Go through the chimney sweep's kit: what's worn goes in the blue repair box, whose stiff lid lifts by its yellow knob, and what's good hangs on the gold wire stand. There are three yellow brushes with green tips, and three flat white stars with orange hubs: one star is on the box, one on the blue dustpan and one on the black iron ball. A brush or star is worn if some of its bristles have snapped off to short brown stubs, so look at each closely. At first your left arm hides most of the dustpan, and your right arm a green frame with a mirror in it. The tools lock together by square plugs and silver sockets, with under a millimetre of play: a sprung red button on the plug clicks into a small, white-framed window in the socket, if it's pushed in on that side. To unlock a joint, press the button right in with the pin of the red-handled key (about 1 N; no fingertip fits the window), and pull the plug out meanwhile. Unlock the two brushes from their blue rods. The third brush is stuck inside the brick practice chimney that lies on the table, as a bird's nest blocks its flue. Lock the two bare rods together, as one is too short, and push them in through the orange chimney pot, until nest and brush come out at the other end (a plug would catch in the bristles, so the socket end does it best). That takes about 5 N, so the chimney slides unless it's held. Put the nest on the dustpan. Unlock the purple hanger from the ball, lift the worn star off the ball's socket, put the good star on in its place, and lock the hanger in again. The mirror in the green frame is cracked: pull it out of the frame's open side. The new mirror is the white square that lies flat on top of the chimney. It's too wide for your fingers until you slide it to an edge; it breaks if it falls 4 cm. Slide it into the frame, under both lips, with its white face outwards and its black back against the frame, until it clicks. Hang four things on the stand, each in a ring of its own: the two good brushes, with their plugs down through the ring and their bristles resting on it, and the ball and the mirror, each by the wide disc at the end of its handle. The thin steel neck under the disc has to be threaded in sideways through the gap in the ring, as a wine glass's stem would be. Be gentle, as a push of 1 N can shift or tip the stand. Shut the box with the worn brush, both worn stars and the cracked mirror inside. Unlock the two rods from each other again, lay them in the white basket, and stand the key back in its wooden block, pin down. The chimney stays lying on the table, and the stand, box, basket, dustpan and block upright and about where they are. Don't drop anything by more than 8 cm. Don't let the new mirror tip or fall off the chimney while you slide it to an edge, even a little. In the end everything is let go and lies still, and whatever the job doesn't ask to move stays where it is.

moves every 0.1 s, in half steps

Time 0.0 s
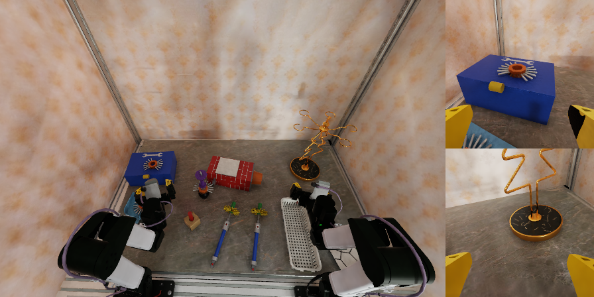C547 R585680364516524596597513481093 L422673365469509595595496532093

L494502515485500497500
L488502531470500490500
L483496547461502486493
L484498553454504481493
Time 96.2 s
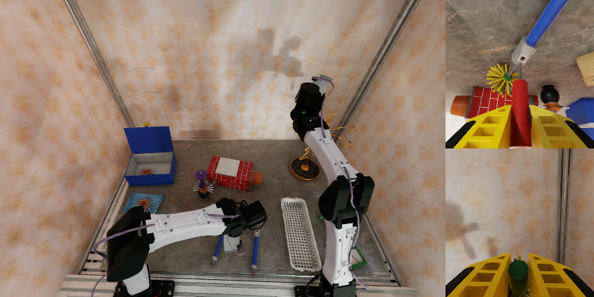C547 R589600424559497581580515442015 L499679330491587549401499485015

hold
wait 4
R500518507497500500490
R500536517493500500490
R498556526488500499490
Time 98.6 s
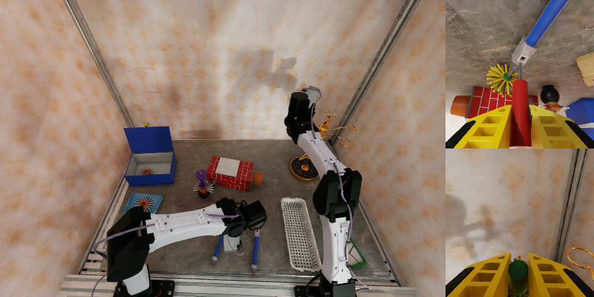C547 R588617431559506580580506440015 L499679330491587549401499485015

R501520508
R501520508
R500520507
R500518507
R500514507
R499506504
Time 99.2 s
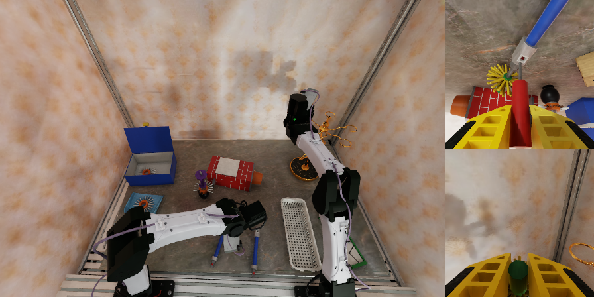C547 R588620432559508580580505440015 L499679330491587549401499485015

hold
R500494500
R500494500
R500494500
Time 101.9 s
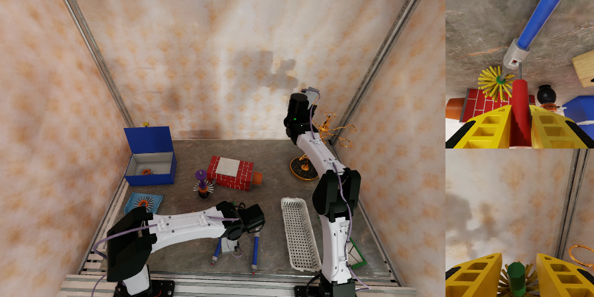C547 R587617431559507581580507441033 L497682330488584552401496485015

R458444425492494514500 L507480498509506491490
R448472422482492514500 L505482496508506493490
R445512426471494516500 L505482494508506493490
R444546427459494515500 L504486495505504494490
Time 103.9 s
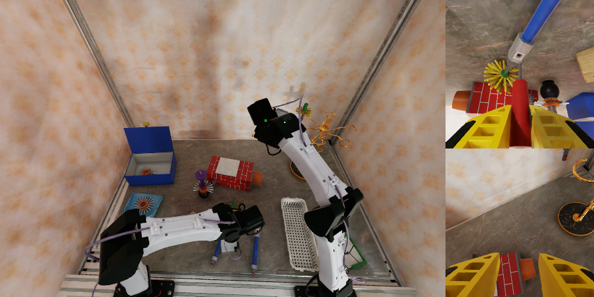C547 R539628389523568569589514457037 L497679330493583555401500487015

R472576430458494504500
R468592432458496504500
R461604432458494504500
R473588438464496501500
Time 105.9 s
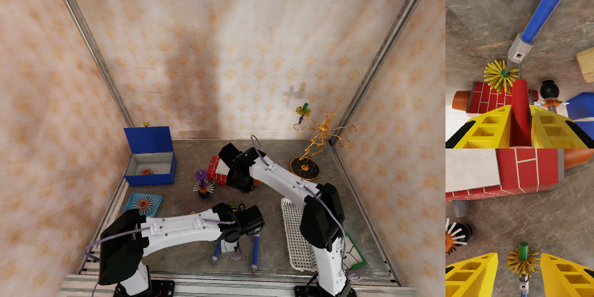C547 R508674359495597525593514465042 L497679330493583555401500487015

R483546453479498505500
R492550460480500500500
R500554466479500495500
R505556466480500493500
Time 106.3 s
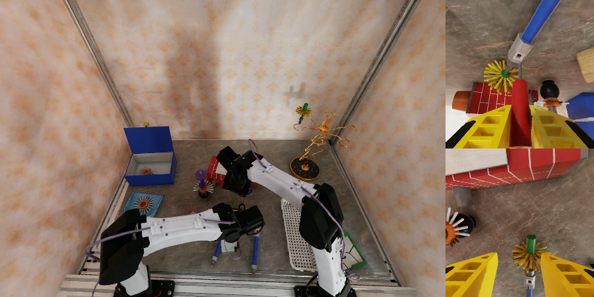C547 R505676357490597522592517466042 L497679330492583555401500487015

R508558466480500490500
R508554466480500490500
R508552466480500490500
R510550465480500490500
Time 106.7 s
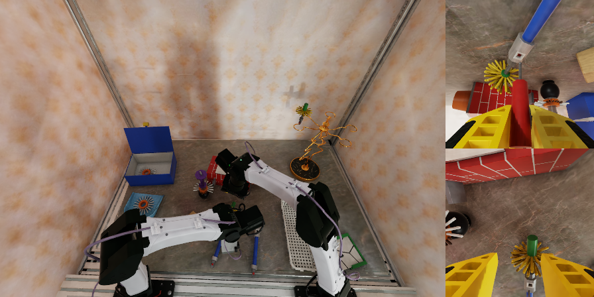C547 R504680356491598519593515465042 L497679330493583555401500487016

R510548465483500490500
R512542467483500490500
R512540467484500491500
R515538469484500491500
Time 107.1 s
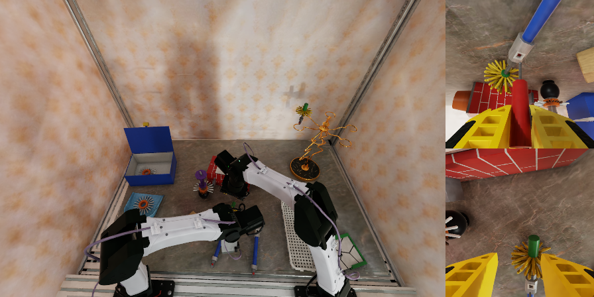C547 R503682356490598518593515465042 L497679330493583555401500487016

R515536469485500489500
R518534469485500489500
R518534469484500488500
R517530470485500489500
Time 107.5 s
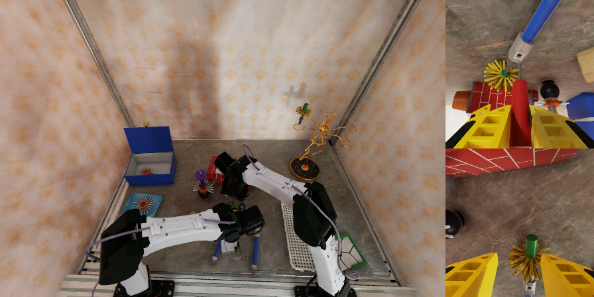C547 R503684355492598516593513465042 L497679330493583555401500487016

R513520479490500493500
R513510482492500494500
R511502488495500496500
R509498491
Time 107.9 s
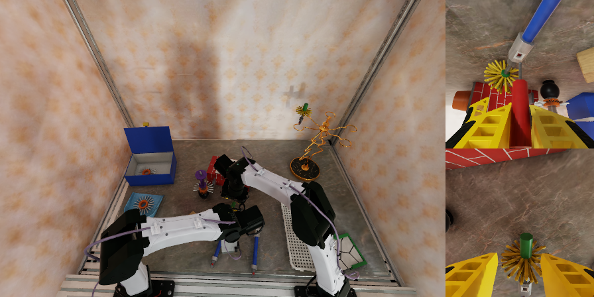C547 R504686353494599513593510465042 L497679330493583555401500487016

R506496495
R505496496
R501494498
R500494500
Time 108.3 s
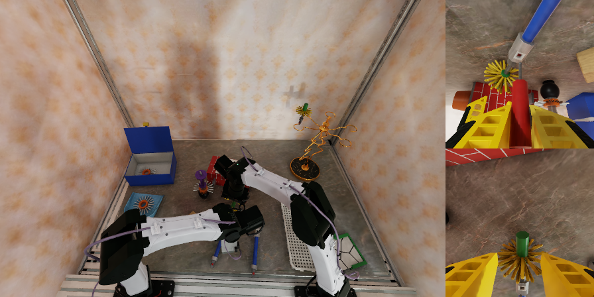C547 R505687352495599511593509465042 L497679330493583555401500487016

R499494502
R499494502
R499494502
R499494502
R499494502
R499494502
R499494502
R499496502
R499496502
R499496502
R499496502
R497516498497500498500
R496534495494502495500
R493546492492502494500
R494556491489502492500
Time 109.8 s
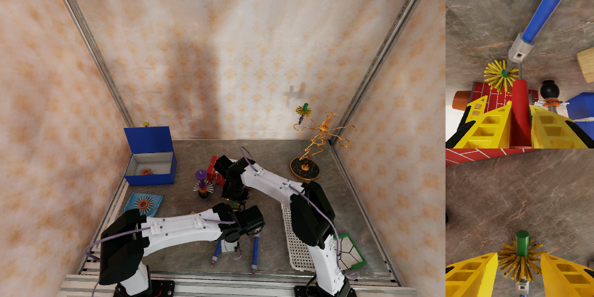C547 R505687351495599511593508464042 L497679330493583555401500487016

R496554492490500490500
R496554495491500491500
R498548499493500492500
R497544500493500492500
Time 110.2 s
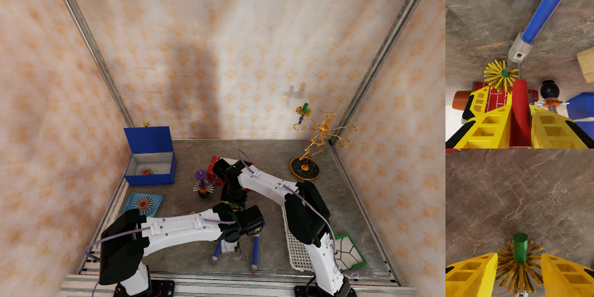C547 R505692350498600508593505464042 L497679330493583555401500487016

R499548502493500492500
R499548502493500492500
R498544503495500494500
R496538505494500495500
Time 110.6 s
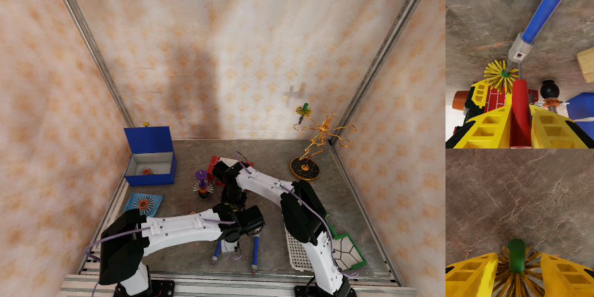C547 R505695350500600505593502464042 L497679330493583555401500487016

R496534505495500496500
R494528505
R495522506
R494522508
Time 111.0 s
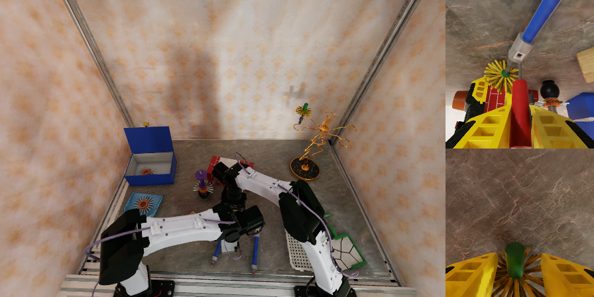C547 R505697350501600504593501464042 L497679330493583555401500487016

R494522508
R495518506
R498512503
R498504503
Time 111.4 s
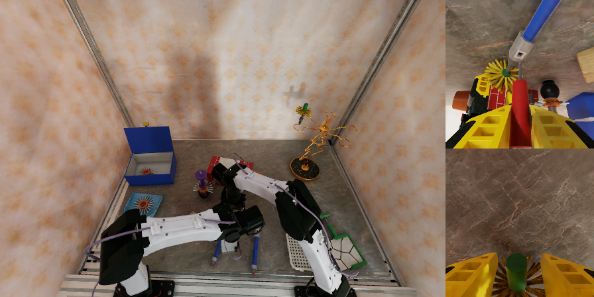C547 R505699350502600503593499464042 L497679330493583555401500487016

hold
hold
hold
R499500502502500501465
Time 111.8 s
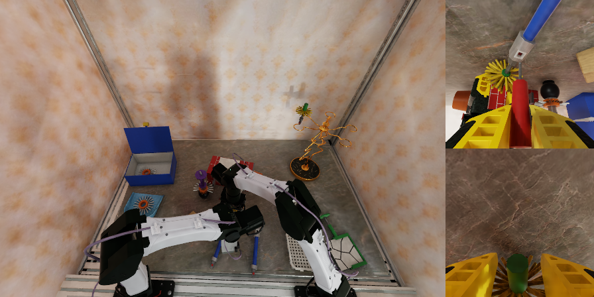C547 R504699350502600503593499464037 L497679330493583555401500487016

R499500502500500500465
R499500502500500500475
R499500502500500500475
R500500500500500500475
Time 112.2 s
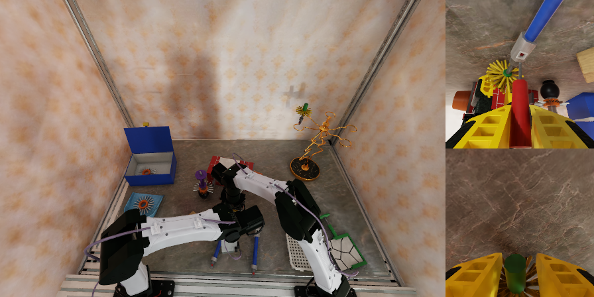C547 R504699350502600503593499464033 L497679330493583555401500487016

hold
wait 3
R500500500500500500514
R500500500500500500510
R500500500500500500508
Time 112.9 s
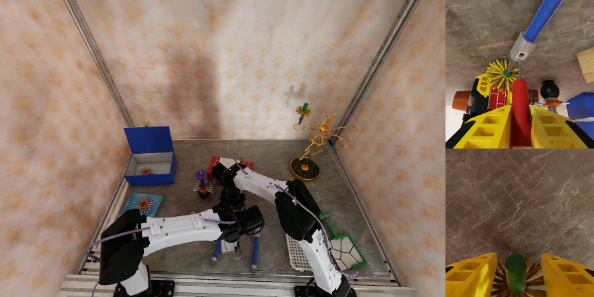C547 R504699350502600503593499464043 L497679330493583555401500487016

hold
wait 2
R501500506
R500500510497500500500
R501500508
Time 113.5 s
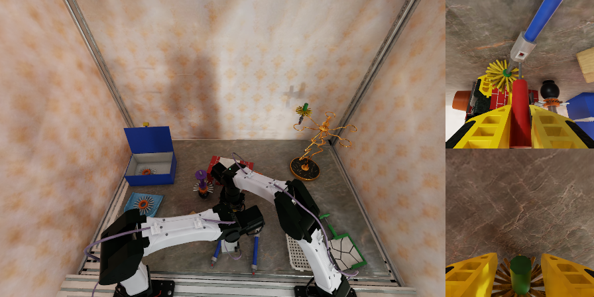C547 R503699351501600503593501464042 L497679330493583555401500487016

R503500502
R511500495
R512500497
R512500497
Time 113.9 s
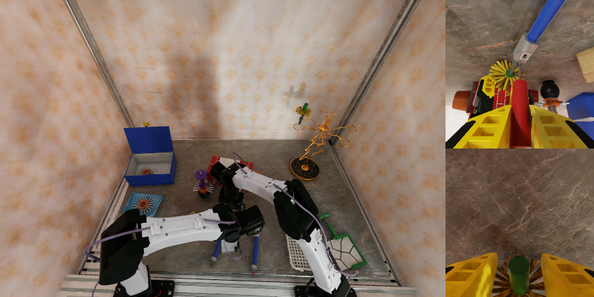C547 R503699352500600503593501464042 L497679330493583555401500487016

R512500497
R511500495
R509500494
R506500495
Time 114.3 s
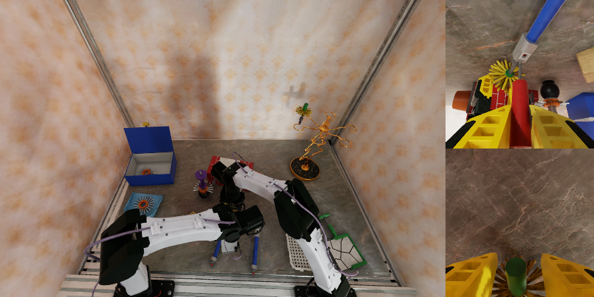C547 R504699352501600502593500464042 L497679330493583555401500487016

R504500495
hold
hold
R500500500500500500464
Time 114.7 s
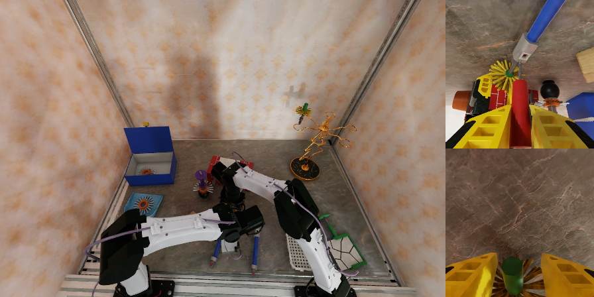C547 R504699351502600502593499464033 L497679330493583555401500487016

R500500500500500500464
R500500500500500500484
R499500502502500501492
R499500502502500501492
